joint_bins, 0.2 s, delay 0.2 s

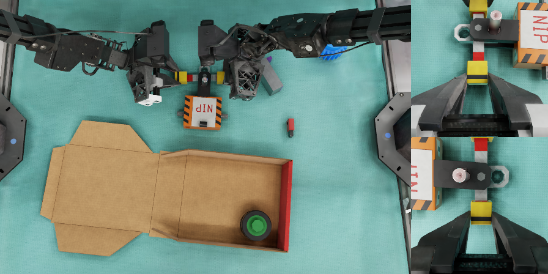R joints -23 20 25 18 28 -37, 147 -54 23, 1 35 -94, 100 -1 0, 23. L joints 28 19 42 -126 23 148, 147 57 20, 3 -71 -70, -100 -2 -1, 23. Camera -160 13 786, 22 -2 -98, -1 -100 2

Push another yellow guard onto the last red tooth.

128 128 129 129 127 128 0 128 128 128 127 128 129 0
